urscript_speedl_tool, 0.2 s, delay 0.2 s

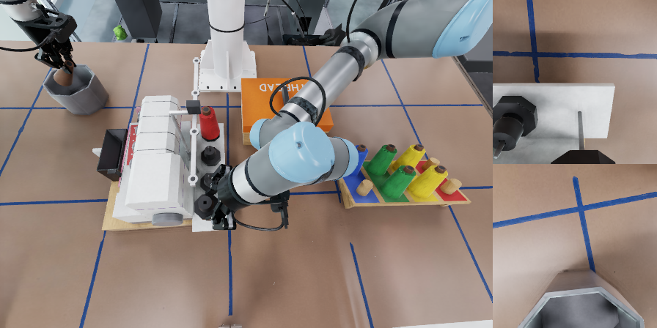R -582 526 596, -8 100 1, -13 0 -99, 31. L -63 496 115, -49 87 -4, 9 0 -100, 60. Camera 705, 4 91 42, 100 -5 0

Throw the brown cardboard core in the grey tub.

speedl(in_tool([0.001, 0.000, -0.004, -0.01, -0.01, 0.00]), a=5) # right
rq_move(95) # right
speedl(in_tool([0.010, 0.002, 0.002, 0.00, 0.00, 0.00]), a=5) # left
rq_move(196) # left
